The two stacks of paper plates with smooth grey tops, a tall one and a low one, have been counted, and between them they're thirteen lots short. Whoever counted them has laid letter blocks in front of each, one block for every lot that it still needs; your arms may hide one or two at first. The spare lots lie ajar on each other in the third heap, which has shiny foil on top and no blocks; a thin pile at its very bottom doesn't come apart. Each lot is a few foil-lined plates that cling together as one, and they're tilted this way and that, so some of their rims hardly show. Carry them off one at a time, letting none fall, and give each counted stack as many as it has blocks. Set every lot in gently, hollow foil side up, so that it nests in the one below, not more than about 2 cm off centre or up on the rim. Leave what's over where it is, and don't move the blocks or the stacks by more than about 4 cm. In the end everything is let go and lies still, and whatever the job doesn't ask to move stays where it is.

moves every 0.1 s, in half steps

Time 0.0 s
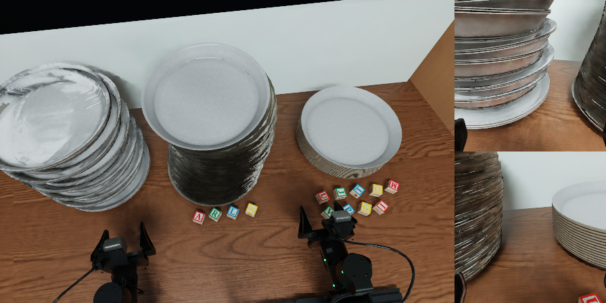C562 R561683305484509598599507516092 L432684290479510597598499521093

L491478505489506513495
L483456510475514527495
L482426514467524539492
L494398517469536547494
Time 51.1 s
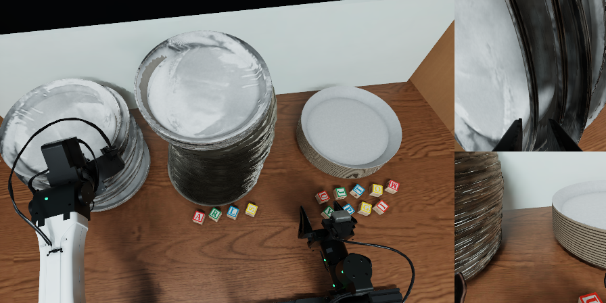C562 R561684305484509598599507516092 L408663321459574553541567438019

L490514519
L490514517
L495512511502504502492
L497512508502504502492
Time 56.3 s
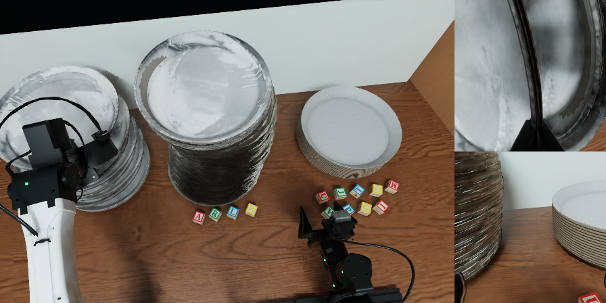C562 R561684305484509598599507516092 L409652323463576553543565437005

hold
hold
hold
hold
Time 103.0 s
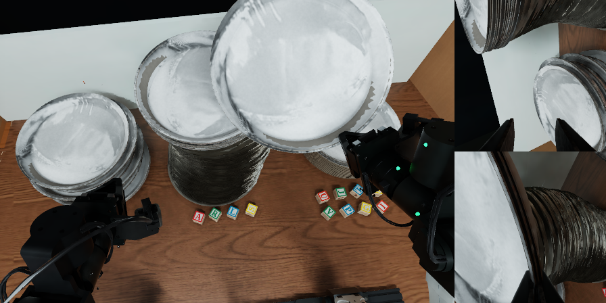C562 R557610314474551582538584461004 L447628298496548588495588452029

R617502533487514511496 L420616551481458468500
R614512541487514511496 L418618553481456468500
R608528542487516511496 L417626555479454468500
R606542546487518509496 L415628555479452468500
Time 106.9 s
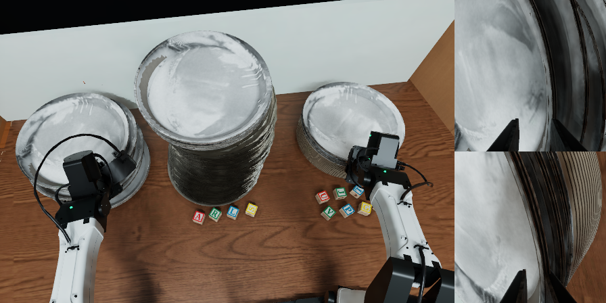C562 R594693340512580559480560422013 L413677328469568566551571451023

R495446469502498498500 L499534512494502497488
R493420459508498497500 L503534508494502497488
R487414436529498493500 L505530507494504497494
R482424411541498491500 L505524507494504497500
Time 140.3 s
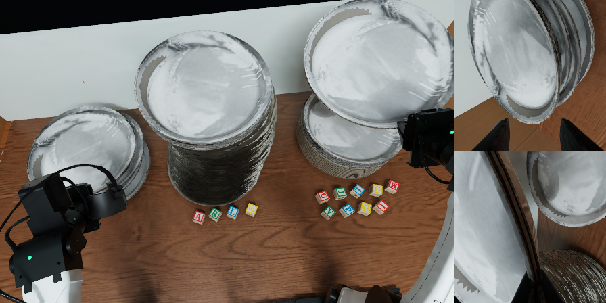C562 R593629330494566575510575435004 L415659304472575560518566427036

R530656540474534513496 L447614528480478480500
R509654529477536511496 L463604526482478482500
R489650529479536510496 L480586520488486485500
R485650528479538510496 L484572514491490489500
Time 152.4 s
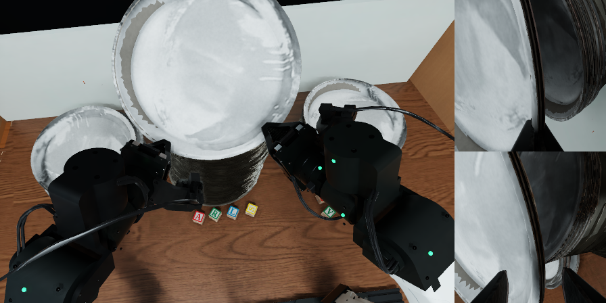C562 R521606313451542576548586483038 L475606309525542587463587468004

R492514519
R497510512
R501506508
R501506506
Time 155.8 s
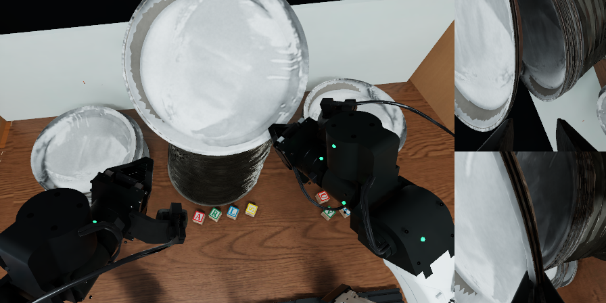C562 R524608317452544576547586480004 L469602295522542588467588466031

R581488481494510501496 L422604513485456486500
R599480475491516505496 L419634541480452484500
R616464475493520509496 L419642543478450483500
R628466474495524511496 L421642543478452481500
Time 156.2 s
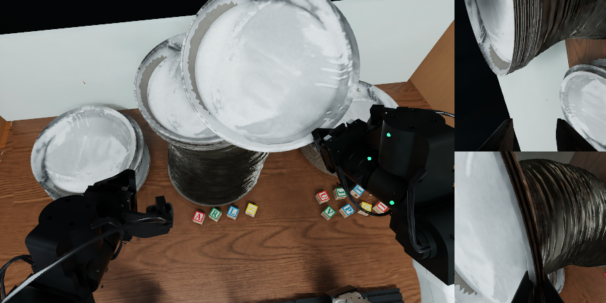C562 R542610315463552577543583465004 L457619298505547588482587455031

R629474480493524511496 L419640541480452480500
R622500492489522509496 L418634533484452480495
R616514505489518509496 L418634531484454480495
R606542522487518509496 L418636531482452480500
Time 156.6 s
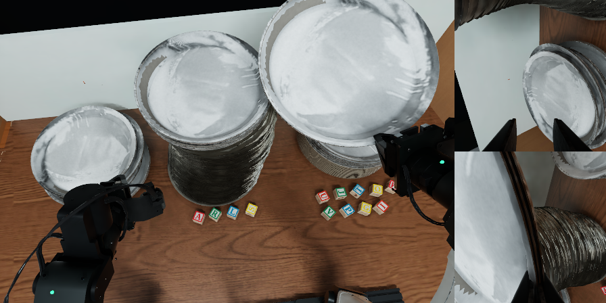C562 R571611312481558580526581447004 L442643306486556582505583444027

R601558531485518508496 L416638531482452480500
R584586542483520508496 L416642533482452480500
R577606551481524508496 L416648533480450482500
R556626555477528509496 L420642531480452482500
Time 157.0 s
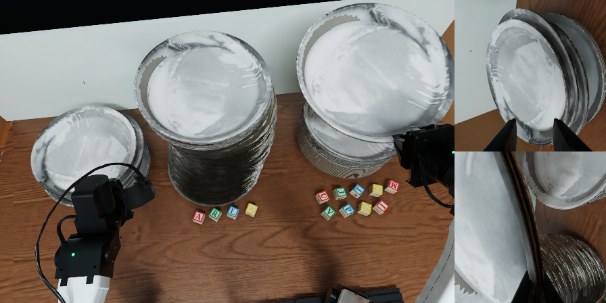C562 R587626320489564576515577438004 L429664312473564572527577442027

R547630550477536509496 L424636530482452482500
R531630548479542508496 L435618527486458484495
R515632550479542508496 L447606524485464486495
R510634551477542507496 L460584520489476491500
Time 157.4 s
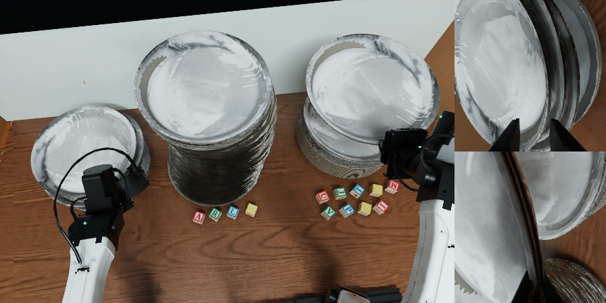C562 R591648330498572570501570428004 L420681319465571561544570443022

R514634556477544507496 L468570515492484495500
R520634555479540506496 L479546504496490498500
R520638551479534506496 L487534494494494499500
R519622530484524502496 L489526493494496499500
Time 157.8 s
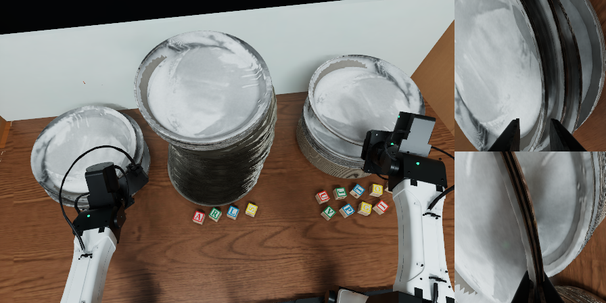C562 R593669339507577563487563424004 L418686321464572560547569445022

R512604517490516501496 L489524493496496500500
R506582505494508499496 L489524493494496501500
R500568502494504499496 L491524491494496499500
R498544500494502499496 L493520493494496499500
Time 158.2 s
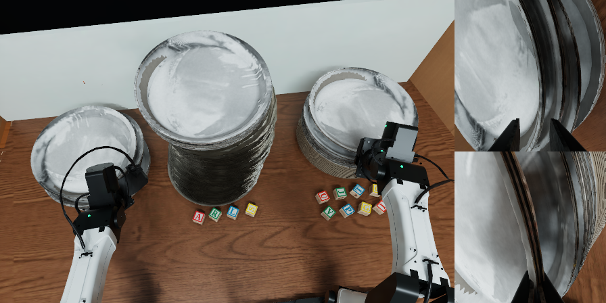C562 R594681340509578561483562423004 L417687320464572559547569445022

R496526502494502497496 L494512495
R498516504 L496506498
R498514504
R496514504
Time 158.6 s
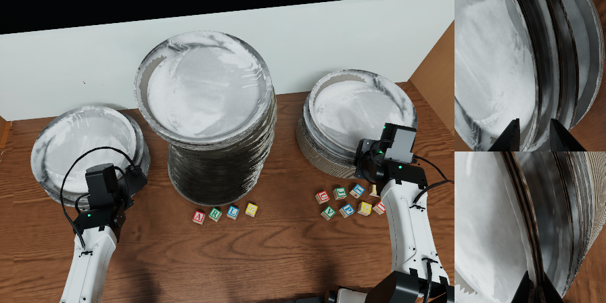C562 R595682340510579561483562423004 L417688320463573557548568444022

R496514504
R498512502
R500508502
R500504500
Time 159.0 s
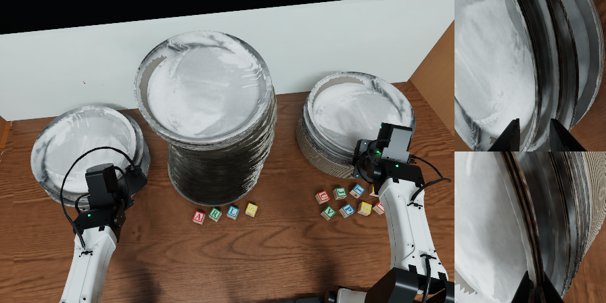C562 R594683340510580560483561422004 L417689320463573557548568444022

hold
hold
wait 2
R494504503 L493512511502498500500
R487510505 L486526521502498498500
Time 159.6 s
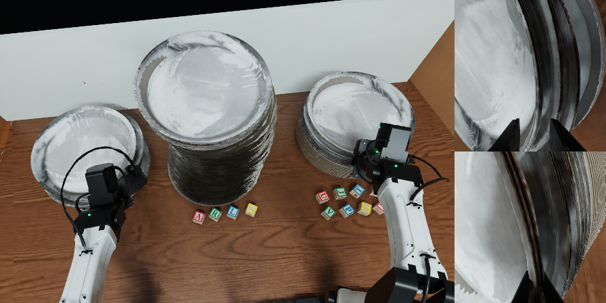C562 R594684340511579560484561422004 L416689321463573558548568445022

R490514503 L483532524
R496514500 L487532523
R502508498500502502514 L491524523
R502500498500502500509 L494520521
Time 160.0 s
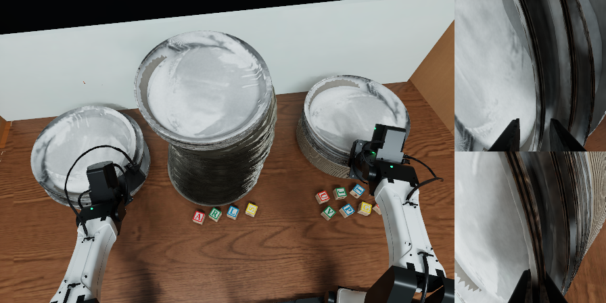C562 R593685341510579560484561423011 L413695324461573556550568446022

R499484492500500500506 L494516517
R498470484 L498514518
R493448469502500500500 L503514512500504498489
R490420461510500499500 L505514509500506498489
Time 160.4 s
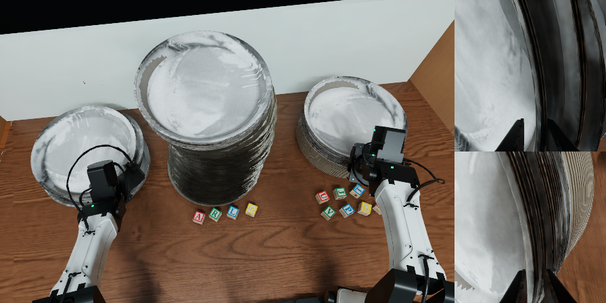C562 R592685336510582557483557420014 L411698326461573556550568446014

R485410436529500495500 L507508507502506500495
R480418413543500493500 L507502507
R478454393541500493500 L507500507
R480484395533500494500 L508500505
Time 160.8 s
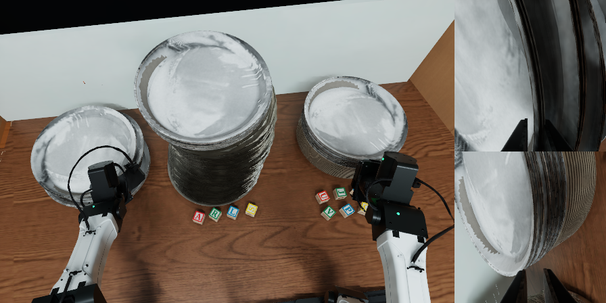C562 R589673325513568572486573433014 L411698326461573556550568447012

R485500420525500497500 L508500505
R489504436518500498500 L508500505
R496502463510500499500 L508500505
R498502482 L508500505
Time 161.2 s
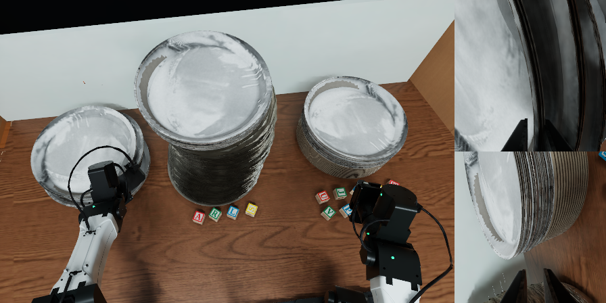C562 R586672314515557581489582444014 L411698326461572557549569446012

R501502494 L508500505
R500506496 L506500503
R500504496 L504500502
R500504496
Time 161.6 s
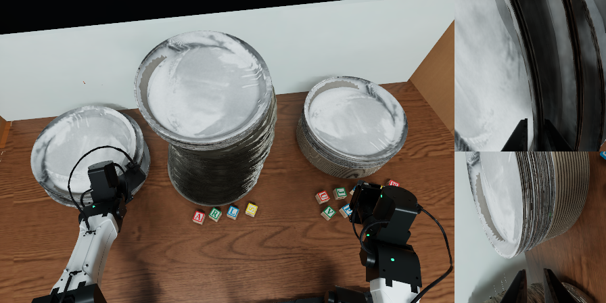C562 R586672314515557581489582444014 L412698326462572557549569446012

R500504496
R500504496
R502502498
hold
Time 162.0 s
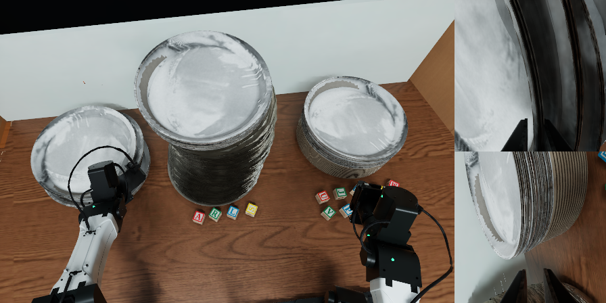C562 R586673313515557581488582444014 L412698327462572557549569446012

L500500500500500498493
L500500500500500498493
hold
hold
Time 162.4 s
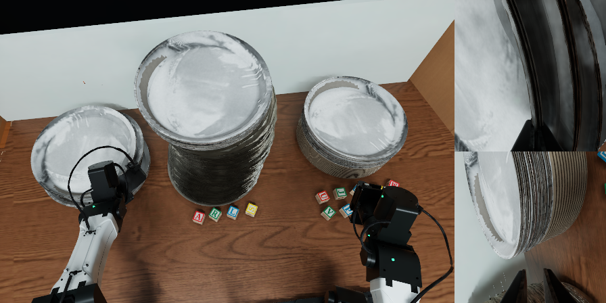C562 R586673313515557581488582444014 L412698327463573558549568445004

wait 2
L502476500502498498490
L506454501
L510432501502498496496
L509410505505498494496
L507408511507498495496
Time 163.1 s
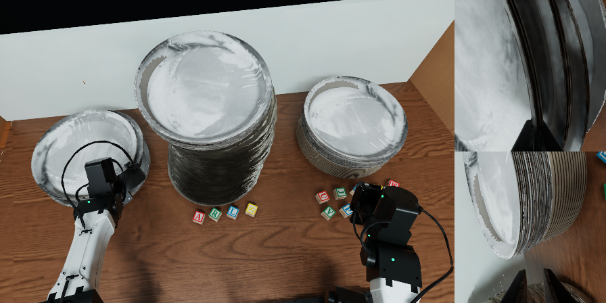C562 R586673313515557581488582444014 L413695324465579551551562440004

L504408517513496495496
L500420520516496500496
L498434518518498502496
L496442516516498504496
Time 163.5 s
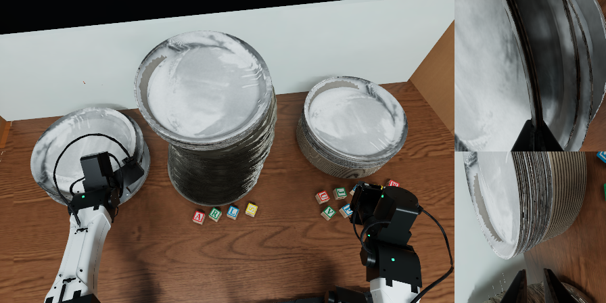C562 R586673313515557581488582444014 L414691325467580551553560440004

L496446514516498504496
L496446514515498506496
L495446511515498506496
L495450511513498506496
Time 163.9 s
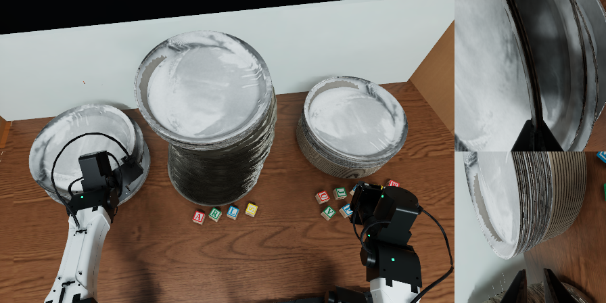C562 R586673313515557581488582444014 L414688326467578554553562442004

L497464508509498505496
L498484504
hold
L496502498
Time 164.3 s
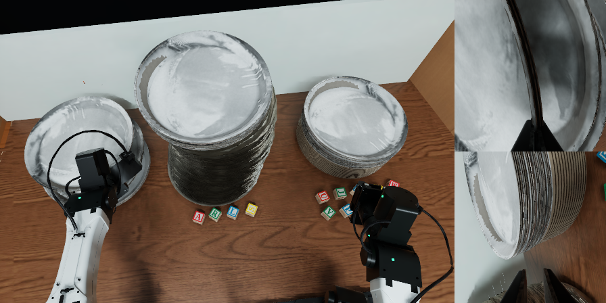C562 R586673313515557581488582444014 L414684327467575557552565445004

L496502498
L498504498
L498502500
hold
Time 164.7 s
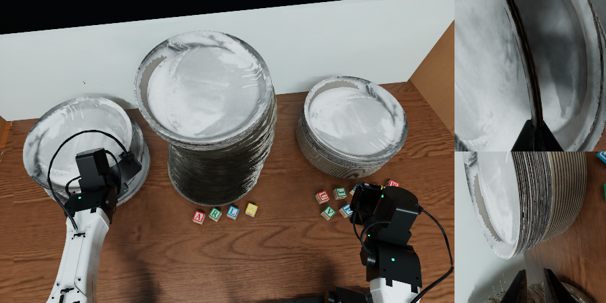C562 R586673313515557581488582444014 L414684327466575556552565445004

hold
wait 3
L500484498
L501466494
L495434487504506502496
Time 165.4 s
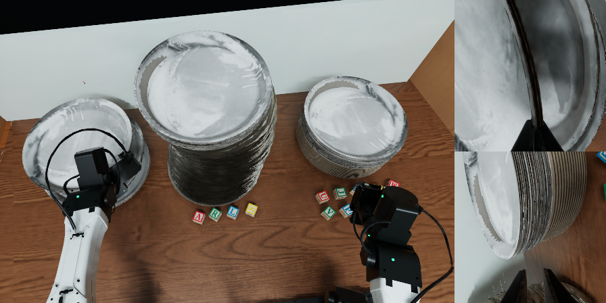C562 R586673313515557581488582444014 L414682326466577554552564443004

L488410483508512505496
L483380474513522508496
L475362469515530510496
L476354465515536510496
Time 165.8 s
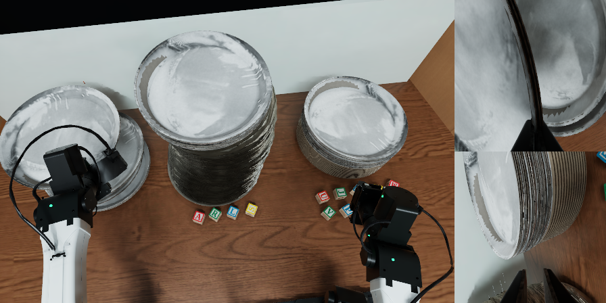C562 R586673313515557581488582444014 L411667321466574559548567444004

L479352468513542510496
L483352470513546511496
L485352474515548512496
R485478494502494498500 L490354479515552512496
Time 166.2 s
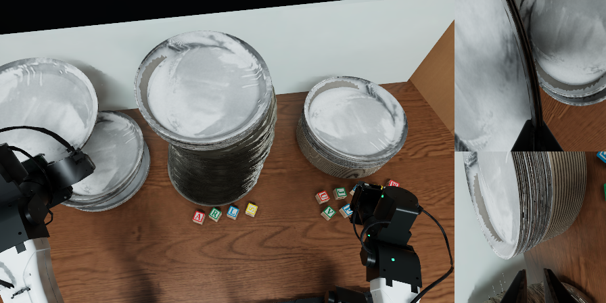C562 R586673313515558580488582443014 L404637312471567569534574442004

R469456490504486496500 L494362485513552511496
R451426486507478493500 L515370490513554510496
R431406484511468491500 L535370492515556512496
R418390481513460489508 L577384495523558513496
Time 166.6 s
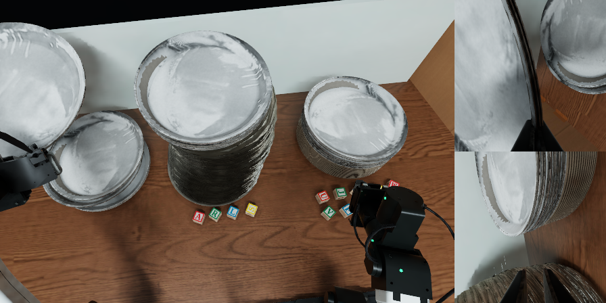C562 R579662310508556582496583444015 L405613306481562576518579441004

R412382478513458487508 L605400498530558515496
R408376478514456485507 L637444497519558512496
R408378478514456485500 L659476498509556509496
R412386480510458485506 L670498495507554509496
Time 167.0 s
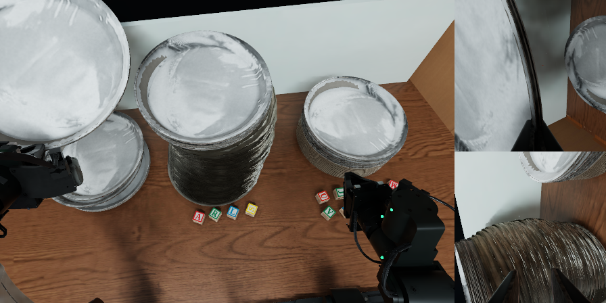C562 R563639305488549587514587453025 L426602306499551586495586449004

R416392480508460485500 L662512492507546511496
R420390481510462483505 L650524495507540511496
R422390481512464483500 L640534504503532508496
R421388483512464483506 L627540514499526508496
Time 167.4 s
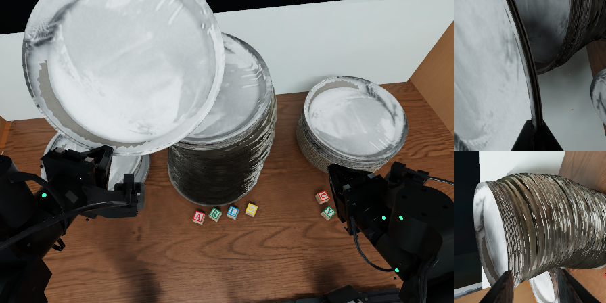C562 R549618300469545584531588464032 L456601304522543588474589462004

R421390483512466483500 L619542519499522510496
R423398489512468483505 L598538521499514510496
R424406494512470483500 L585532518499510510496
R430444516510476485500 L561524513497502506496
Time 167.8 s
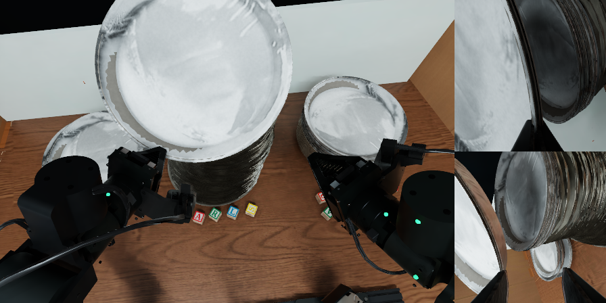C562 R535600296455543578543587477037 L476603304533542585465589470004

R431476537510480487500 L547522515496496504496
R449514541503488488500 L526526519494494503496
R460524538503492492500 L513524524494492501496
R473526521500494496500 L504520521496494502496
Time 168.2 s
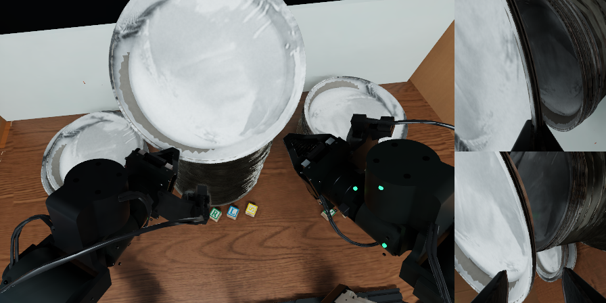C562 R528599303452542577547586482037 L480604304531542585464588470004

R485524508496496496500 L504520517494496501496
R492514499 L506522515494500501496
R494510497 L509522513494500501496
R494510497 L509520511
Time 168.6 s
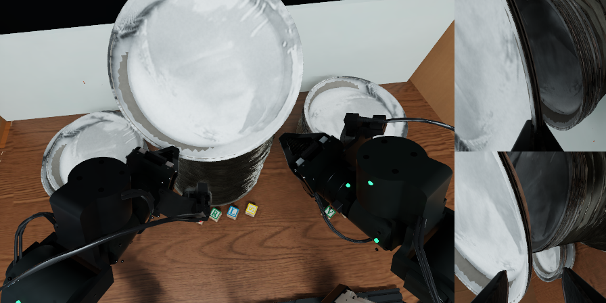C562 R527600304452543576548586481037 L480605305530543585464588469004

R494510497 L507516509
R494510499 L505510507
R494508499 L502504502
R494506501
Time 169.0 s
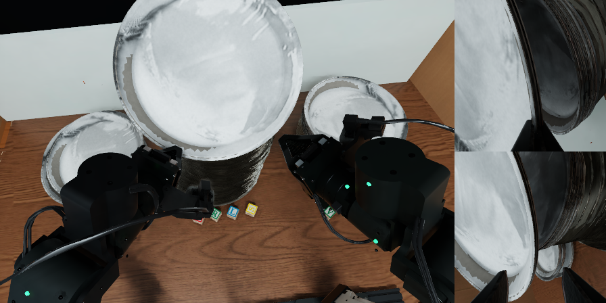C562 R527601304452544576549585481037 L480606306529544585464587467004

R496504502
hold
hold
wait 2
R490512517502500502500
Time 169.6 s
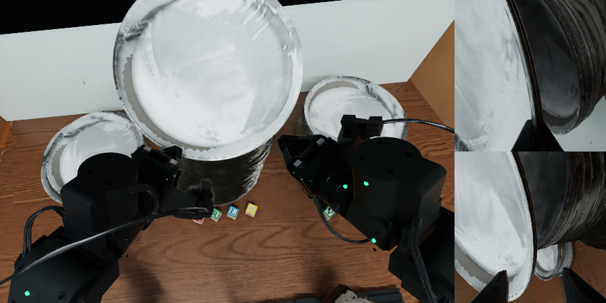C562 R526602305452544576548586482037 L480606306529544585464587467004

R482524536500498504500
R479532542
R481530540
R484520534
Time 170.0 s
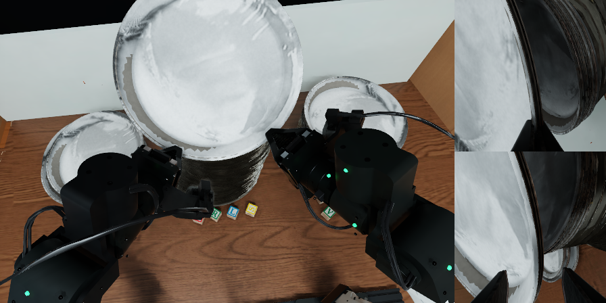C562 R522605310449542575547587483037 L480606306529544585464587467004

R486520535
R490516531
R495514526
R500510520
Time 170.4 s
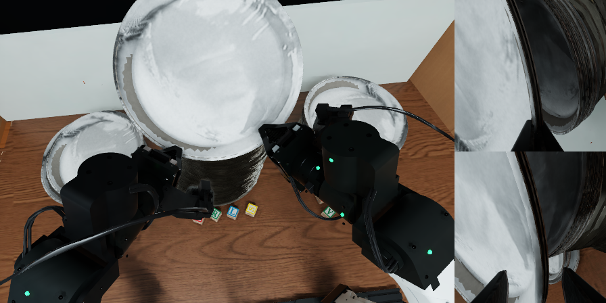C562 R520606312449543575548586483037 L480606306529544585464587467004

R504508517
R504508515
R504506515
R505506513
R505506513
R503504510
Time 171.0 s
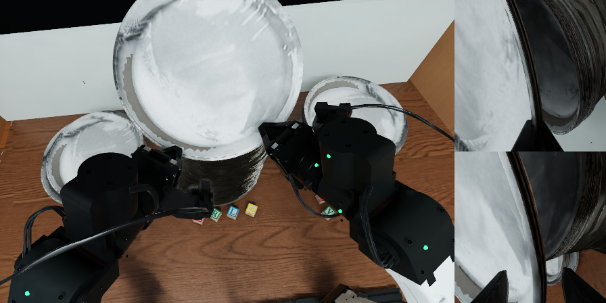C562 R520607314450544575548586482037 L480606306529544585464587467004

R503502506
hold
hold
hold
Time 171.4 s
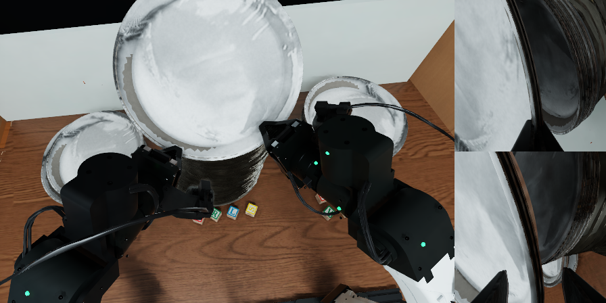C562 R520607314451544575548586481037 L480606306529544585464587467004

R500498498502500500468
R500498498502500500468
R500498498502500500487
hold
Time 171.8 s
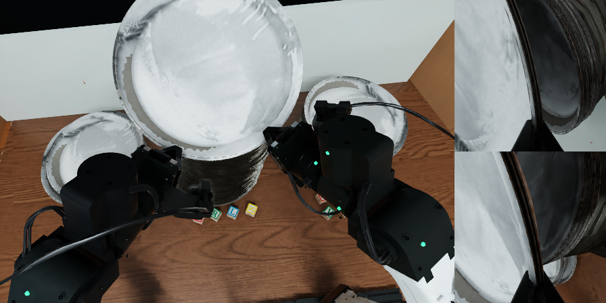C562 R520607315451544575549585483005 L480606306529544585464587467004

hold
hold
R500500498498502504506
hold
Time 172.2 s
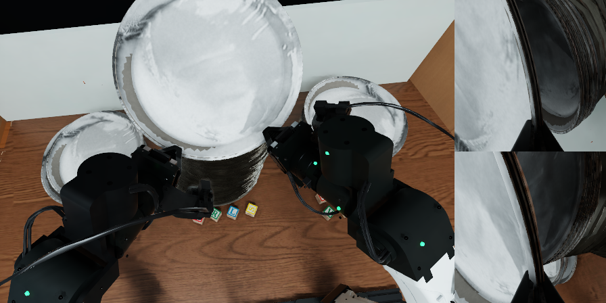C562 R520607315450544575549585483005 L480606306529544585464587467004

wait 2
R502498498498502502490 L502500498500500498528
L502500498500500498528
L500504498498500500519
R500496500 L500506498
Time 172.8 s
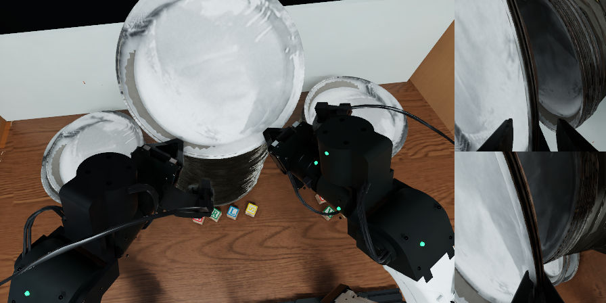C562 R520608314451544575546586479004 L480606307529543585464588468031

R500494500504498496496 L500504498
R502496500504498496496 L500504498
R502494500 L494496481
R500496500 L488486464
R500496500 L482468446
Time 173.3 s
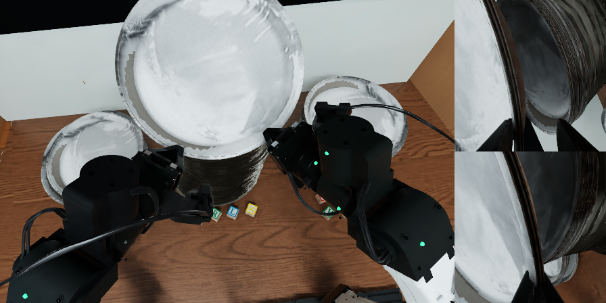C562 R520608314451544575547586480004 L480608303529548583462585464032

R502496500 L475446435508500497500
R520494502 L455458431507490493500
R538492502 L437476435501482492500
R563488495498506502496 L417528467493474491500
